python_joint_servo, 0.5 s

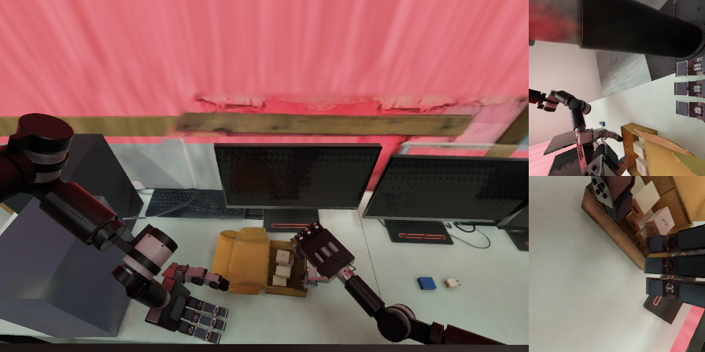R joints 103 -59 -146 -69 79 -33 -50, 396 -132 71, -1 -4 -100, -100 9 1, 52, tips -113 -62 133, -116 -121 136, -91 -139 134, -68 -158 128. L joints -159 -72 36 103 -54 -64 -18, 264 118 150, -13 -99 1, -54 6 -84, 114, tips -111 42 144, -162 175 129, -136 197 129, -109 215 122. Torso joints 100. Base. Camera 43 -1 882, 69 1 -73, 0 -100 0
right.servo_j([1.806, -1.027, -2.548, -1.211, 1.375, -0.577, -0.879])
right.gripper.move(0.052)
right.move_thumb(-0.113, -0.062, 0.133)
right.move_index(-0.116, -0.121, 0.136)
right.move_middle(-0.091, -0.139, 0.134)
right.move_ring(-0.068, -0.158, 0.128)
left.servo_j([-2.771, -1.257, 0.627, 1.795, -0.937, -1.116, -0.311])
left.gripper.move(0.114)
left.move_thumb(-0.111, 0.042, 0.144)
left.move_index(-0.162, 0.175, 0.129)
left.move_middle(-0.136, 0.197, 0.129)
left.move_ring(-0.109, 0.215, 0.122)
torso.move(0.100)
base.move(0.000, 0.000, 0.000)

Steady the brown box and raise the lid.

right.servo_j([1.801, -1.049, -2.529, -1.173, 1.323, -0.579, -0.846])
right.gripper.move(0.051)
right.move_thumb(-0.109, -0.062, 0.133)
right.move_index(-0.117, -0.121, 0.136)
right.move_middle(-0.091, -0.138, 0.130)
left.servo_j([-2.793, -0.990, 0.528, 1.606, -1.054, -1.001, 0.162])
left.move_thumb(-0.112, 0.041, 0.144)
left.move_index(-0.161, 0.175, 0.129)
base.move(0.000, 0.000, -0.002)
